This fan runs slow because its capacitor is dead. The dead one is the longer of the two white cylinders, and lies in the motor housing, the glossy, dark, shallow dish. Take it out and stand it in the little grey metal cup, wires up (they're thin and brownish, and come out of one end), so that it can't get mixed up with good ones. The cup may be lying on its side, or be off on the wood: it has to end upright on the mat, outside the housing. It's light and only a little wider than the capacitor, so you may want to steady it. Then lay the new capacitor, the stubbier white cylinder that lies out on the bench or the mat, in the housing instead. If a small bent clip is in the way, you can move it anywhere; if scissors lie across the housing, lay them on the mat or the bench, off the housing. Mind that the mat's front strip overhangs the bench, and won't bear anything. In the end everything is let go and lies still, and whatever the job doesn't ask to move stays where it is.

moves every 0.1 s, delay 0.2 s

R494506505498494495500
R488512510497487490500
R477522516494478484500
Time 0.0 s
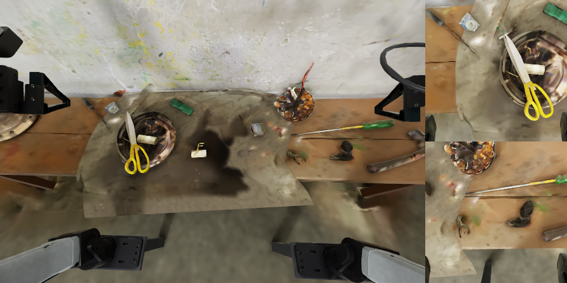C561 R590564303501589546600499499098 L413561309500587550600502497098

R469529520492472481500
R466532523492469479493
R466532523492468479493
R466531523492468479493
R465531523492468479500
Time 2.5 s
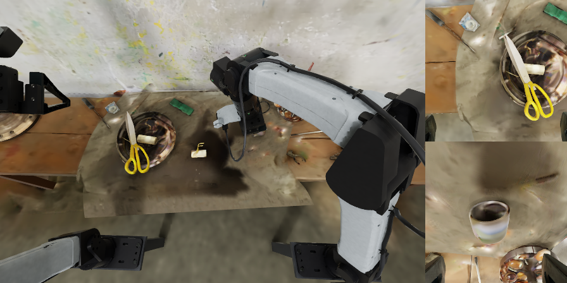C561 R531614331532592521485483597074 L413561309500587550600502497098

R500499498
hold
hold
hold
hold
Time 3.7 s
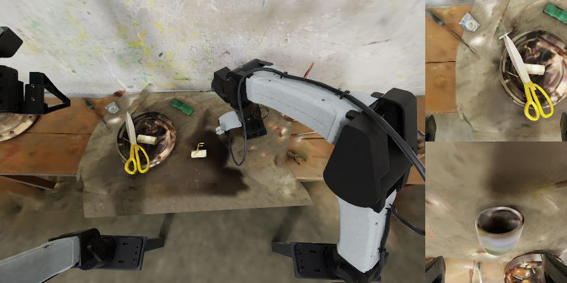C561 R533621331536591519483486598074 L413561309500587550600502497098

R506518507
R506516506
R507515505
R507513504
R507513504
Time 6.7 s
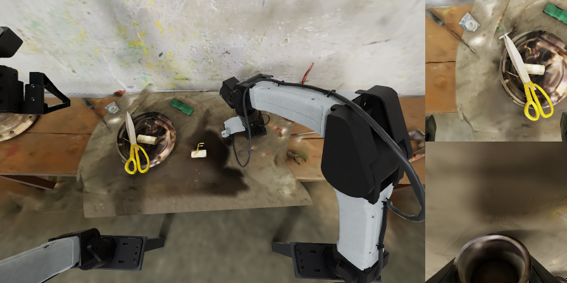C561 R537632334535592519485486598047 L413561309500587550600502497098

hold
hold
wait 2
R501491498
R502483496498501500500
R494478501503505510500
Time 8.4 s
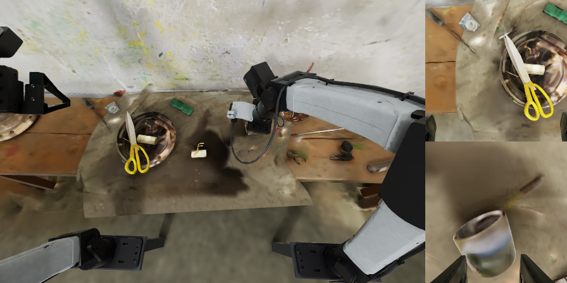C561 R534624336498596529520471594040 L413561309500587550600502497098

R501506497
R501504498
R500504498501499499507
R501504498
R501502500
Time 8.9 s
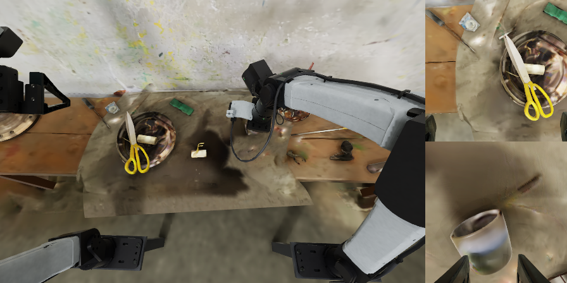C561 R534624336500596528519472594037 L413561309500587550600502497098

R499499502502499500507
R498497503
R498497502
R499498501501500500507
R499498500
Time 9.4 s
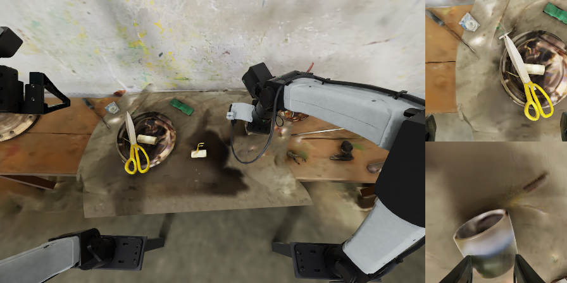C561 R534625335500596528519472594033 L413561309500587550600502497098

R499498500
R499498500500500500507
R499498500
hold
R500498500500500501507
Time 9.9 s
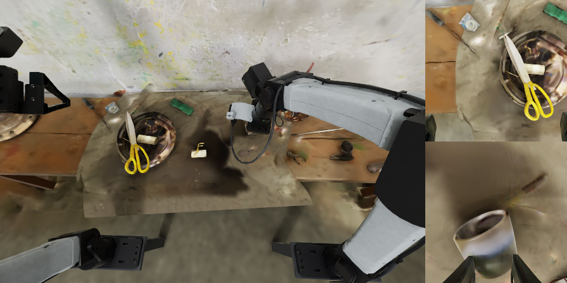C561 R534625335500596529519472594028 L413561309500587550600502497098

hold
hold
R500500500500500500507
hold
hold
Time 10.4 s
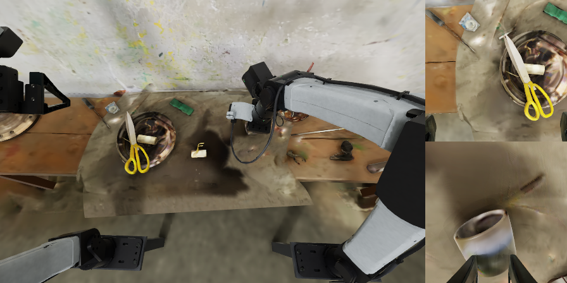C561 R534625336500596529519472594025 L413561309500587550600502497098

R500501500500500500507
hold
hold
R500501500500500500507
hold
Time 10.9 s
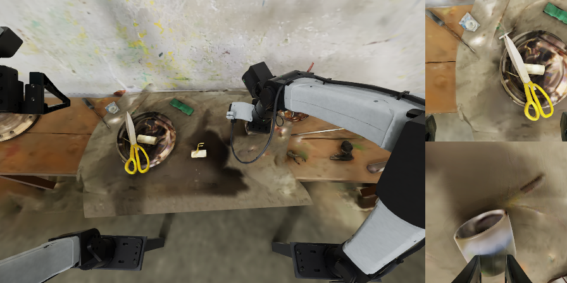C561 R534625336500596529519472594020 L413561309500587550600502497098

hold
R500501500500500500507
hold
hold
R500501500500500500507
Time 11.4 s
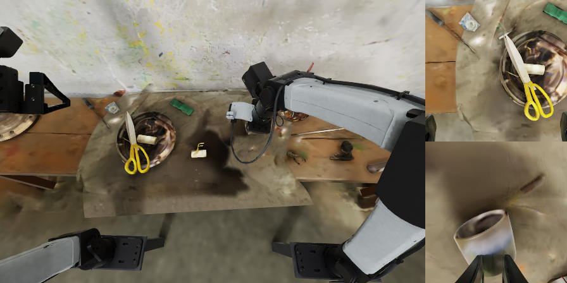C561 R534625336500596529519472594016 L413561309500587550600502497098

hold
hold
R501501499500500500507
hold
hold
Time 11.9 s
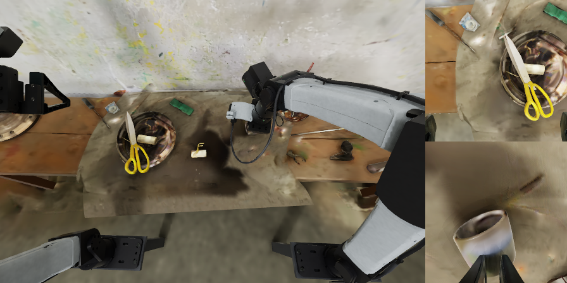C561 R534625336499596529519471594013 L413561309500587550600502497098

R500499500500500500507
hold
hold
R500499500500500500507
hold
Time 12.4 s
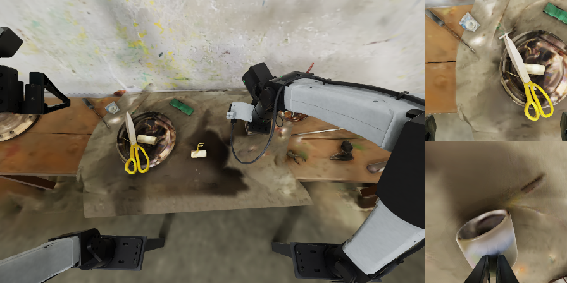C561 R534625335499596529519471594008 L413561309500587550600502497098

hold
R500499500500500500507
hold
hold
R500499500499500500507
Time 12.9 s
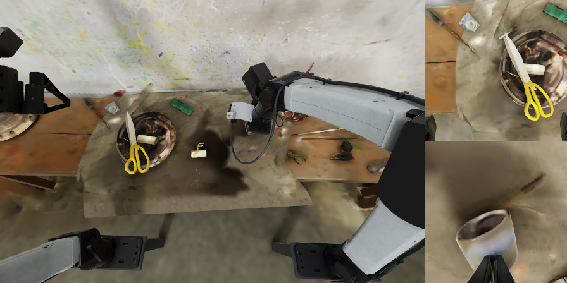C561 R534625335499596529519471594004 L413561309500587550600502497098

hold
hold
R500499501500500500507
R500498502
R500498503
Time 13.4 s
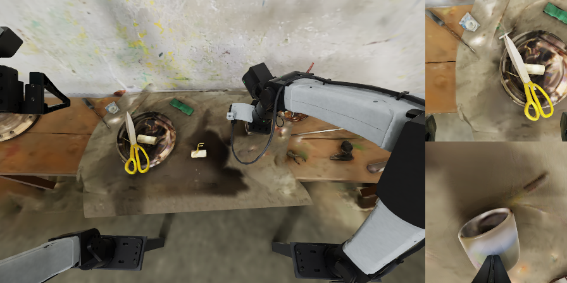C561 R534625335500596528519472594001 L413561309500587550600502497098

R499498502
R500499502
hold
hold
hold
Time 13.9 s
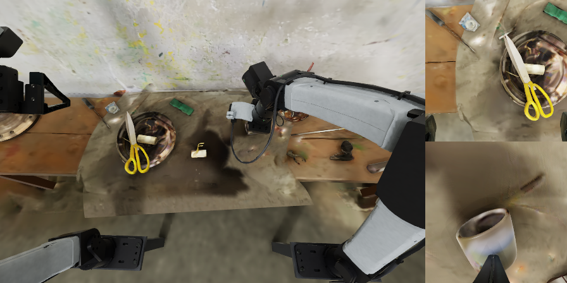C561 R534624335500596529519472594000 L413561309500587550600502497098

R500498500500500500514
R500494500500500500506
R497490499498498497507
R494487499497497494500
R492490497494495488523
R491500493490493483518
R493511488485492478526
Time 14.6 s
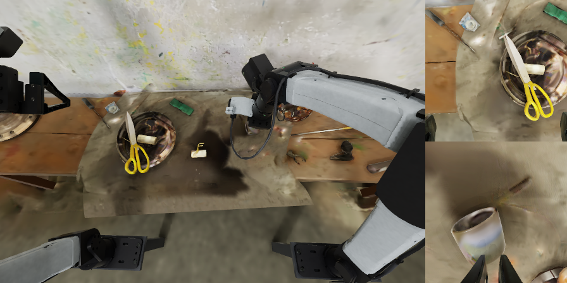C561 R533618337500595530517470594016 L413561309500587550600502497098

R498514485484493477517
R504513484486495480510
R506510484487495481518
R506508485487495481517
R503508488488495482509
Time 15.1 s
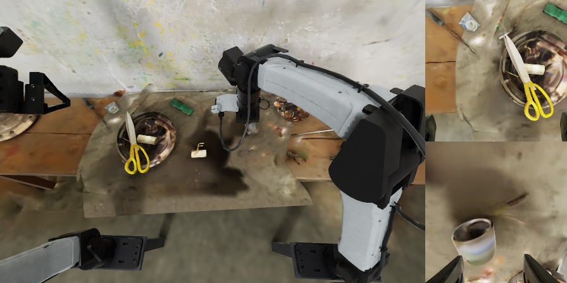C561 R526616338515596523504476597050 L413561309500587550600502497098

R503510487488495483508
R505511485488495484508
R507511486490497487500
R508511487492498490500
R508511488493499492500
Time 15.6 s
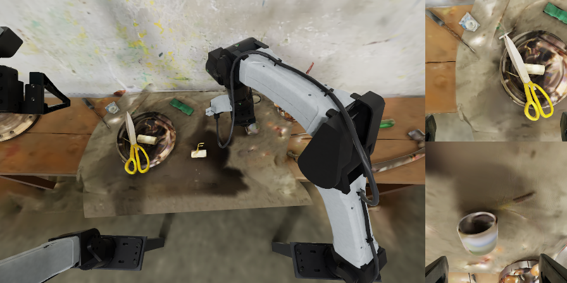C561 R525615338527595517496483599070 L413561309500587550600502497098

R506511491495499494500
R504511493495499494500
R503511493496499495500
R503511494496499495500
R502508496497499497500
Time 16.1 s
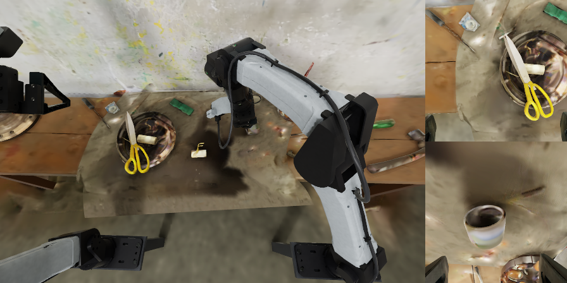C561 R526615336531594514495487599070 L413561309500587550600502497098

R502505497
R502503498
R501502499
hold
hold
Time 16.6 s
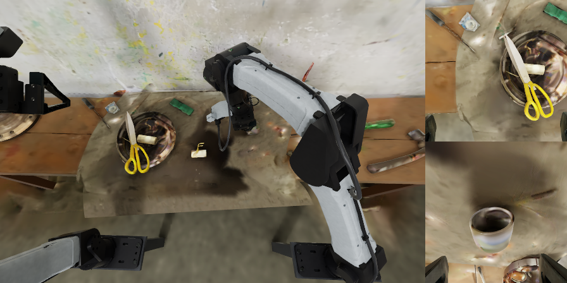C561 R526617335534593512493490599070 L413561309500587550600502497098

R506509500
R511517501500501500500
R513522504
R509513511505502504500
R506502517508502506500
R504496518509502506500
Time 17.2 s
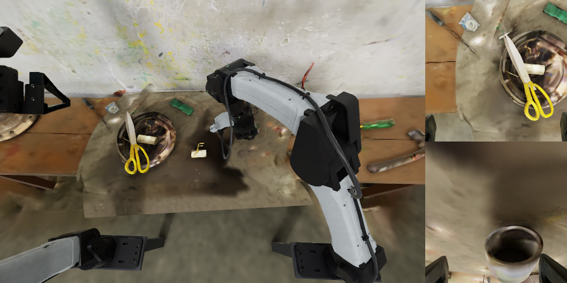C561 R530628331539592504492498600070 L413561309500587550600502497098

R502493516509501506500
R501491514508501506500
R501490513508501505500
R501489513508501505500
R501487512507501505500
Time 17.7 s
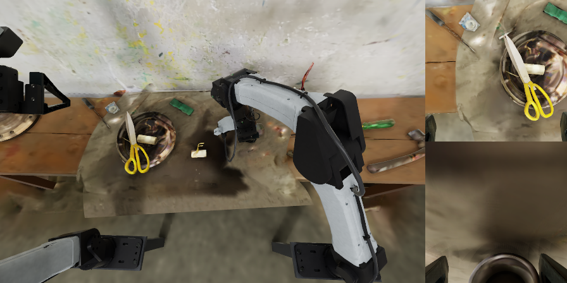C561 R532634333538592505493497600070 L413561309500587550600502497098

R502488512507501505500
R503491512506502504500
R503491512506502504500
R502491512506502504500
R502491512506502504500
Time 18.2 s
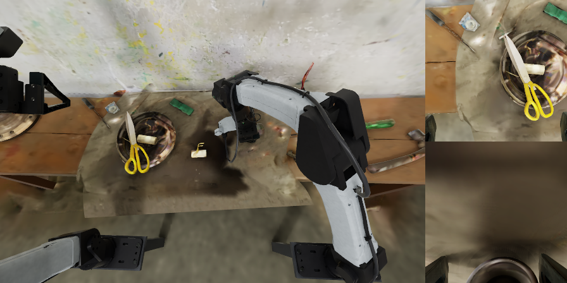C561 R533635333537593507492496600070 L413561309500587550600502497098

R502491511506502504495
R502491511506502504495
R501491512506502504490
R500491511505502503490
R499492507504501502490
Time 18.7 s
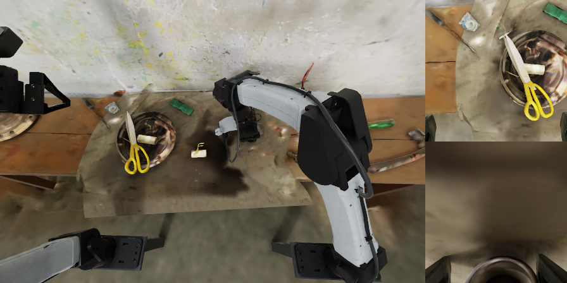C561 R533635334536593508493495600064 L413561309500587550600502497098

R497492503502500502490
R497493501502500501490
R498494500501500501490
R499496499500500500490
R499498498499500500495
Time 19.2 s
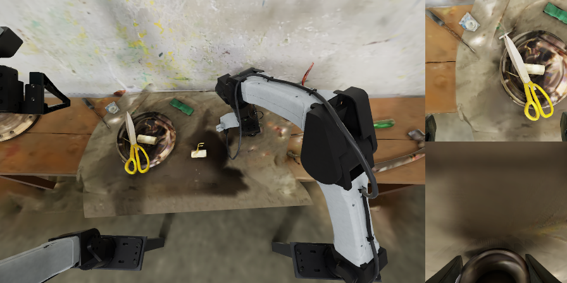C561 R534634336534593511494490599047 L413561309500587550600502497098

R499499498499500500495
R500499498499500500495
R500499499499500500505
hold
hold
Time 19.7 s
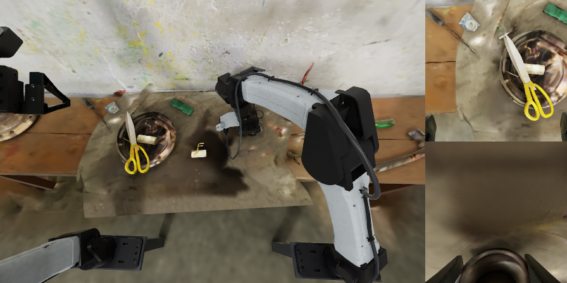C561 R534633336534593511494490599046 L413561309500587550600502497098

hold
R500502499
hold
R499502499
R499502499
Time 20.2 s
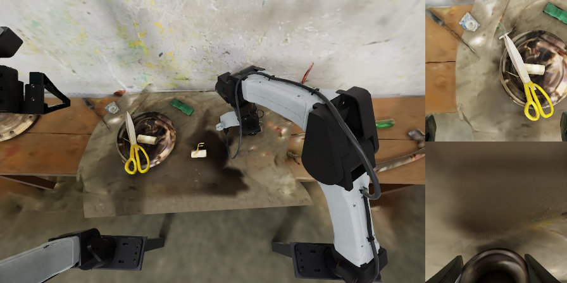C561 R534632336534593511494490599046 L413561309500587550600502497098

R500502499
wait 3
R501492497
R502483495498501500500
R494478502504505510500
R485474512511508521500
R481476516516512530500
R482481519518515534500
R483488520518516536500
R481491521518516537500
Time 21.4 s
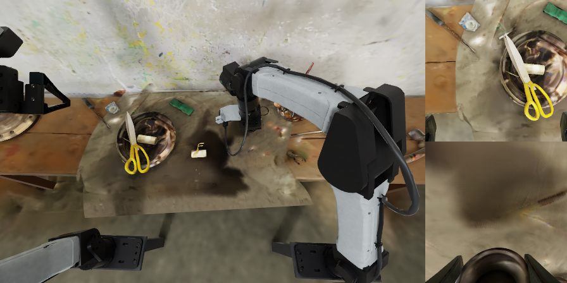C561 R531625336519597516503483599046 L413561309500587550600502497098

R480490521519516538500
R479485522520516539500
R480480524521516540500
R480477525522516540500
R481474526523516540500
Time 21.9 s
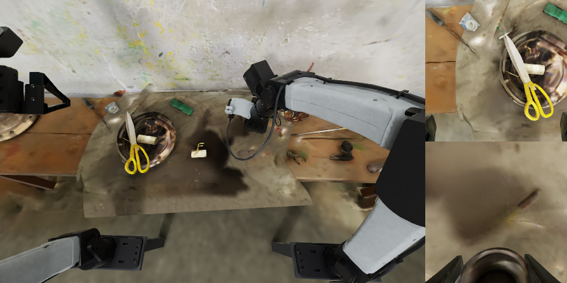C561 R530625337487594531532475591046 L413561309500587550600502497098

R482472525523516540500
R483469525523516541500
R485465526524516541500
R486461525525517542500
R488458523526517542500
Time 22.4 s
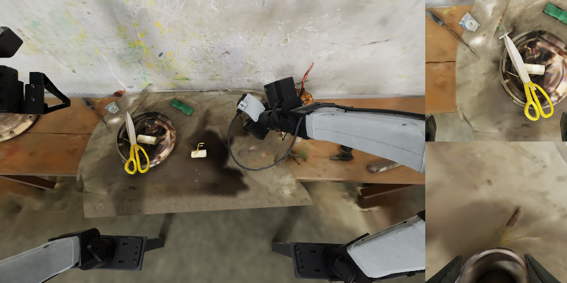C561 R528624338462576552560478577046 L413561309500587550600502497098

R489457521527516541500
R490457519527515540500
R491470516524512534500
R494488511519511528500
R495504504511506517500
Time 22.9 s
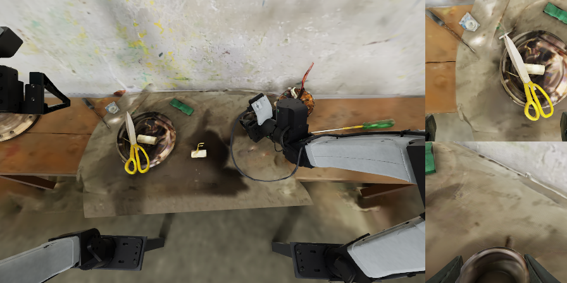C561 R526620342450545574581493559046 L413561309500587550600502497098

R496511500506502507500
R497504501506501504500
R498501502506501503500
R498500501505501502500
R499501500503501502500
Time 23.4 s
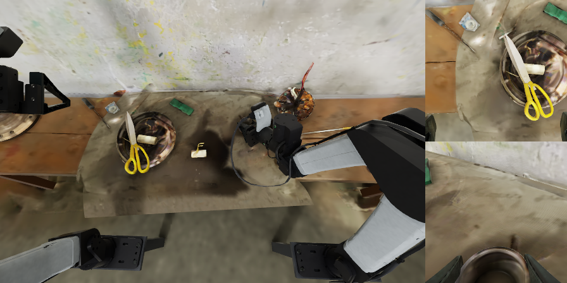C561 R525627342449536578584501554046 L413561309500587550600502497098

R499501499503501502500
R499501499503501502500
R499501499503501502500
R499501499503501502500
R499501499503501502500
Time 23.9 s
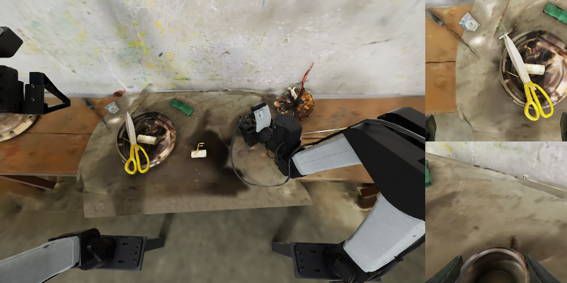C561 R525627342449535579584501554046 L413561309500587550600502497098

hold
hold
hold
hold
hold
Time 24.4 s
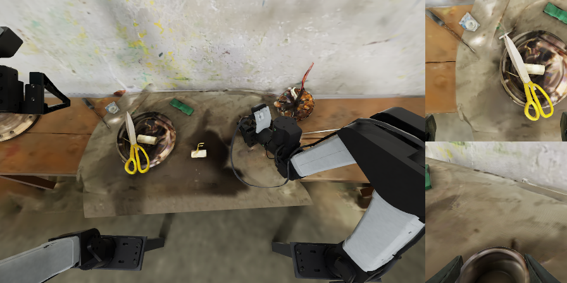C561 R525627342449531580585501553046 L413561309500587550600502497098

hold
R500502499499500499522
R500502499499500499522
R500501500499500499514
hold
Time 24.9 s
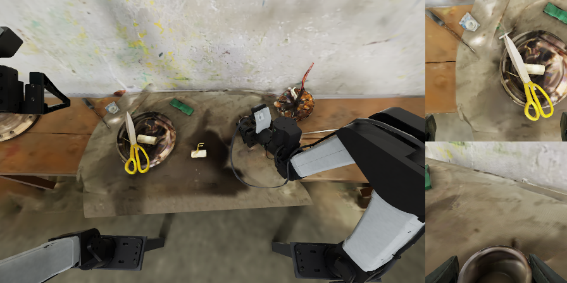C561 R525627342449532580585501553060 L413561309500587550600502497098

R501498502
R500497502
R506492495
R512488488
R521484475497501499500
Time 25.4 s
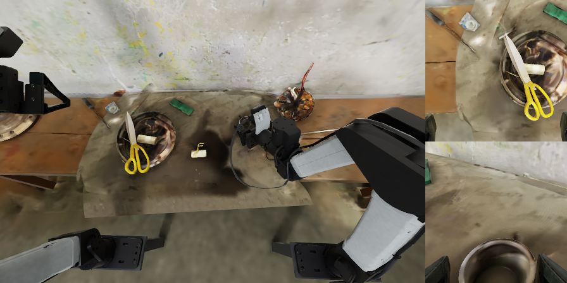C561 R525628341449534579585501553067 L413561309500587550600502497098

R527478468495501498500
R535475466490504497500
R540482464484506495500
R543486462477508493500
R547490459472510491500
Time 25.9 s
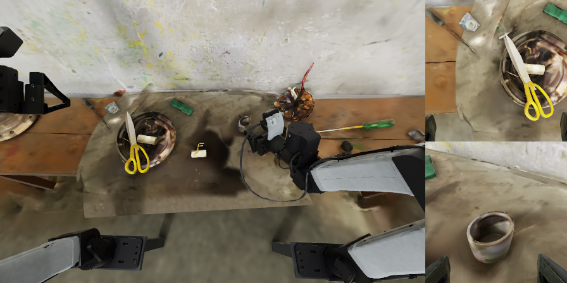C561 R533621331453539579587502550067 L413561309500587550600502497098

R548486460471511492500
R548479463472512492500
R547472466474512493500
R546469465475511494500
R546469463476511494500
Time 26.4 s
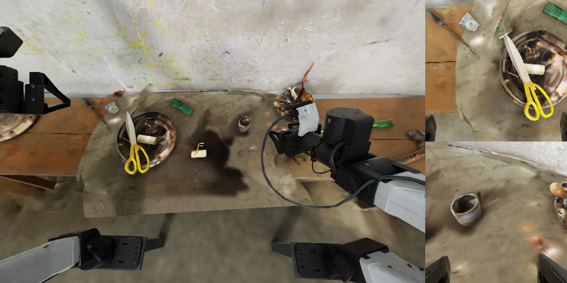C561 R550607320467558574593506537067 L413561309500587550600502497098

R545467462477511494500
R543465461477510494500
R543463461478509494500
R543463462478509494500
R542465463478509494500
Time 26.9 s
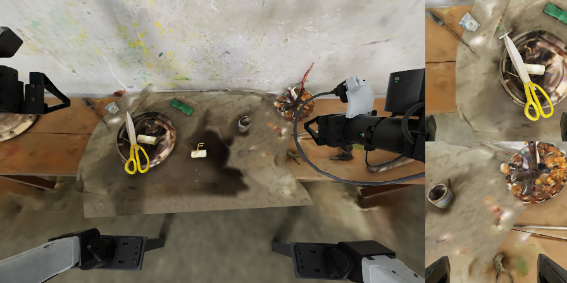C561 R568588313482575564598507519067 L413561309500587550600502497098

R540468458476508494500
R538468454474508494500
R532469470484507496500
R526470489494506497500
R514483494498503498500
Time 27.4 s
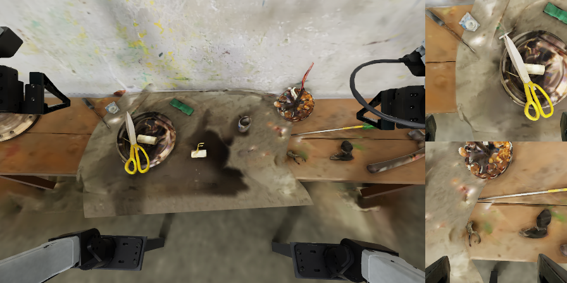C561 R585570305497587549600502502067 L413561309500587550600502497098

R506492495
R501497493
R501497494
R501496495
R501496496
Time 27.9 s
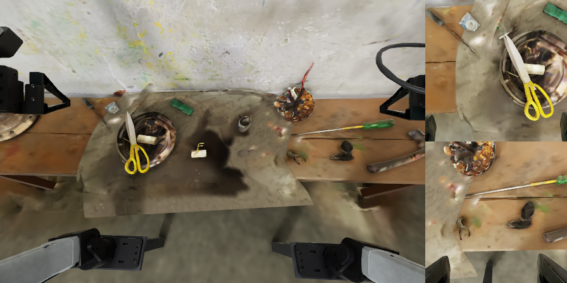C561 R590565304501589546600500498067 L413561309500587550600502497098

R501496497
R501496498
R500497498
R500498499
hold
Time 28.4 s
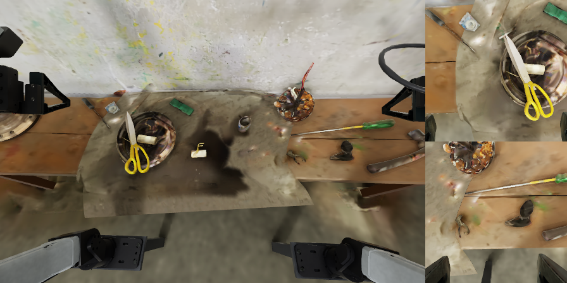C561 R590564303501589545600499498067 L413561309500587550600502497098

hold
L503511505500493499494
L506521509499485498494
L514540512496479496485
L519547515496475495488
L522553515496474495483
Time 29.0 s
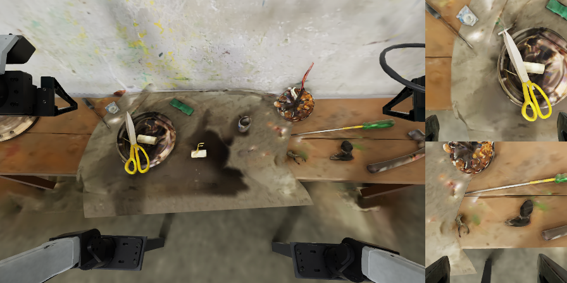C561 R590564303501589545600499498067 L416567310499589546600501502091

L523555515496474495489
L524557517495473495483
L525558519495472494489
L520548512494481497489
L514538504493490500495
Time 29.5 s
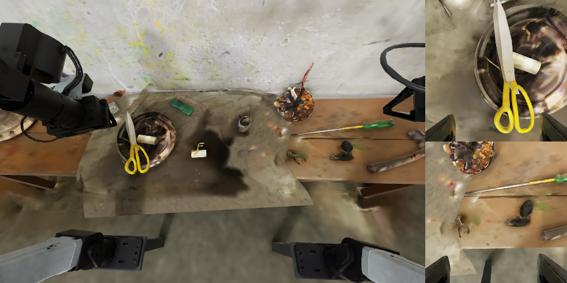C561 R590564303501589545600499498067 L427591313494595532597497526064

L506519501496495501500
L501509500498497501500
L498504500
L498503499
L498503498
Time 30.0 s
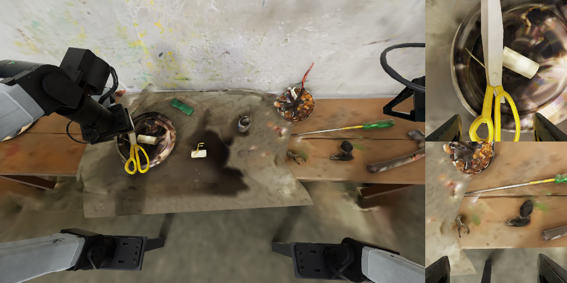C561 R590564303501589545600499498067 L432602315493597524594498535057

L498503498
L498503498
L498503498
L499503498
L500502499
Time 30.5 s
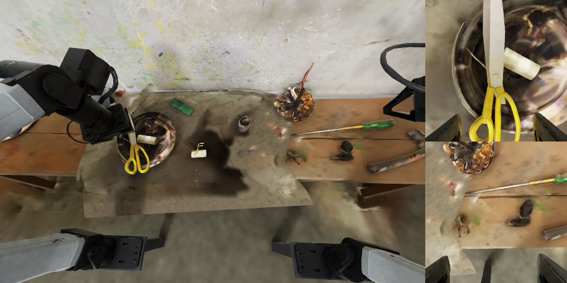C561 R590564303501589545600499498067 L432602315492597524593498537057

hold
hold
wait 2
L498510503500500501500
L496522506499499502500
L496532509
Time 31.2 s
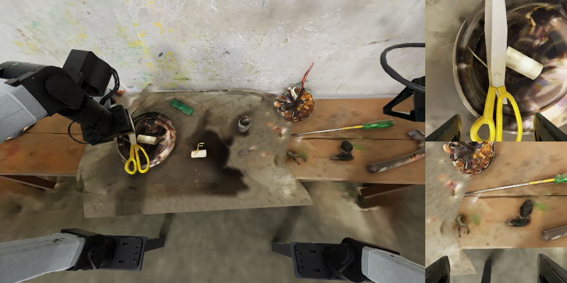C561 R590564303501589545600499498067 L432603314492597524593499537057

L496532512500499502500
L497526514
L497519515504500501500
L497515513504500501500
L497512511503500500500
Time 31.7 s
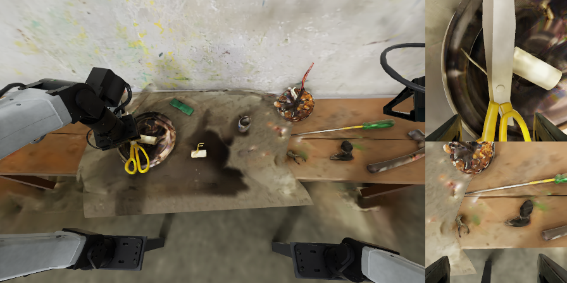C561 R590564303501589545600499498067 L431615315489598519593503537057

L496510509
L496509508
L497507507
L497507506
L497508505
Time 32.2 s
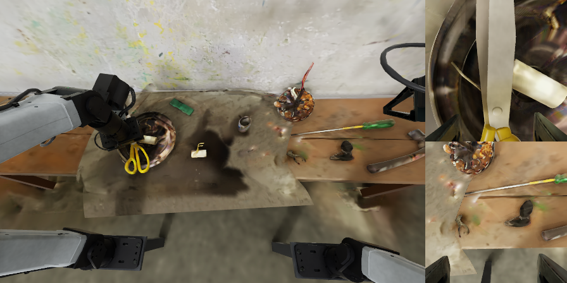C561 R590564303502589545600499498067 L431620318488597521592503538057

L497508504
L497506504
L497502504
L497500503501501500494
L498500502501501500494
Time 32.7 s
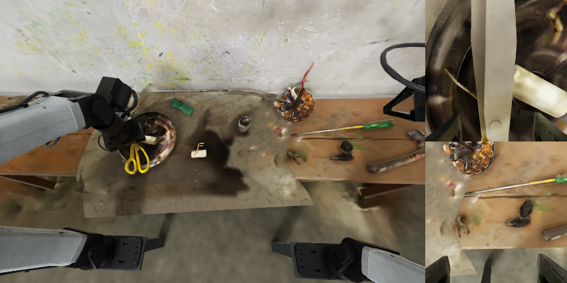C561 R590564303502589546600499498067 L431623319488597521592503538057

L498500502501501500488
L498500501500501500488
L498500501500501500488
L498499501500500500488
L500500501500500500488
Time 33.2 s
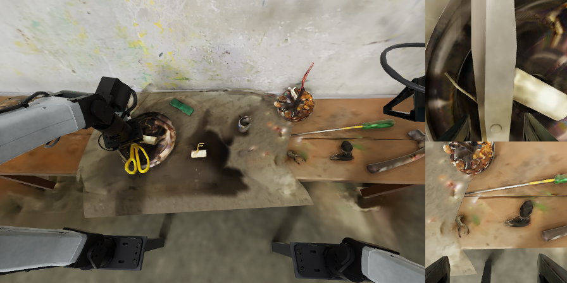C561 R590564303502589546600499498067 L430623319488597522593503538040

L500500501500500500488
L501500501500500500488
L501500501500500500494
L501500500500500500494
L500500500500500500494
